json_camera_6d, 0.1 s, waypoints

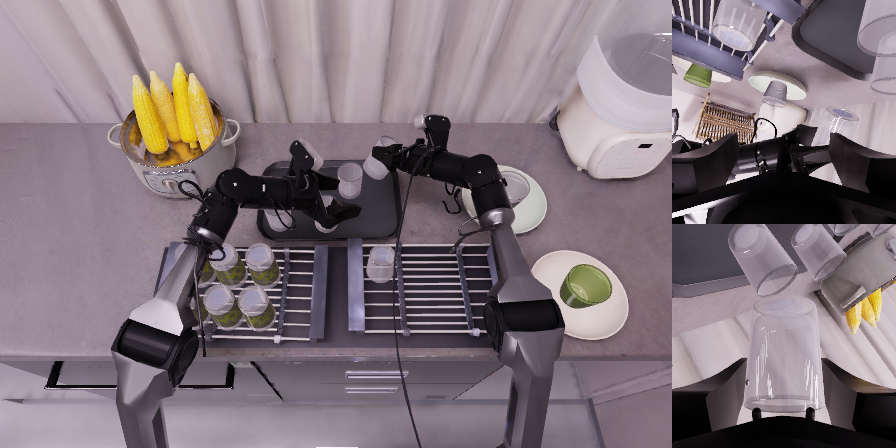R 109 -151 885, -68 -30 67, -73 11 -68, 58. L 13 -51 796, 84 1 54, -43 -61 67, 85. Camera 859, -1 -51 -86
{"right": {"position": [0.109, -0.151, 0.885], "rotation": [-0.130, 0.946, 0.298, -0.725, 0.114, -0.679], "gripper": 0.058}, "left": {"position": [0.013, -0.051, 0.796], "rotation": [-0.337, 0.789, 0.513, -0.425, -0.614, 0.665], "gripper": 0.085}}

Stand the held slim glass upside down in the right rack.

{"right": {"position": [0.102, -0.154, 0.843], "rotation": [-0.430, 0.902, 0.037, -0.559, -0.234, -0.795], "gripper": 0.043}, "left": {"position": [0.008, -0.065, 0.774], "rotation": [-0.201, 0.832, 0.517, -0.413, -0.551, 0.725], "gripper": 0.084}}
